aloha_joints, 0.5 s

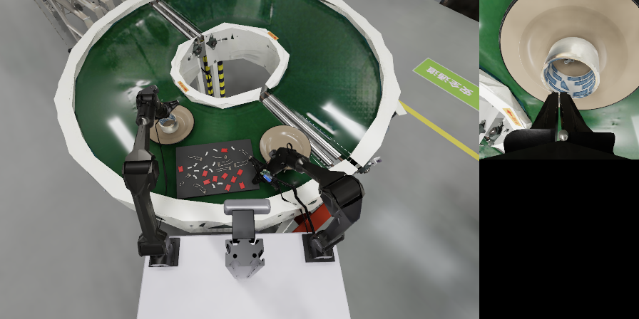R joints 29 100 -56 34 46 50, 255 -67 29, -2 44 -90, 73 62 29, 0. L joints 0 127 -123 0 65 -26, 553 310 115, 44 2 -90, -41 89 -19, 1. Camera -138 11 997, 46 -2 -89, -4 -100 0
[0.007, 2.209, -2.145, 0.004, 1.128, -0.453, 0.02, 0.501, 1.737, -0.976, 0.596, 0.805, 0.881, 0.00]

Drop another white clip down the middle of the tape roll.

[-0.023, 2.127, -2.080, -0.009, 1.109, -0.317, 0.27, 0.505, 1.762, -0.959, 0.605, 0.770, 0.867, 0.00]
